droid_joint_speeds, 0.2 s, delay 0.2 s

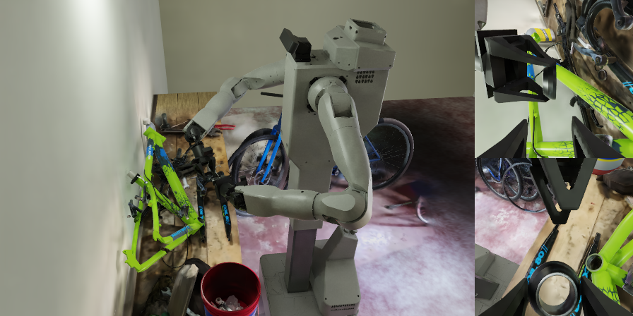R joints -58 -33 78 93 -31 -15 58, 487 102 229, -31 73 -60, 92 39 0, 46. L joints 3 71 -34 -115 -36 -27 0, 465 175 242, 40 -87 -30, -18 25 -95, 39. Camera 534 1576 1332, -9 -82 -56, -99 11 0

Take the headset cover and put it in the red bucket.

[0.00, 0.00, 0.00, 0.00, 0.00, 0.00, 0.00, 0.62, 0.03, -0.07, -0.02, -0.01, -0.06, 0.00, 0.04, 0.56]
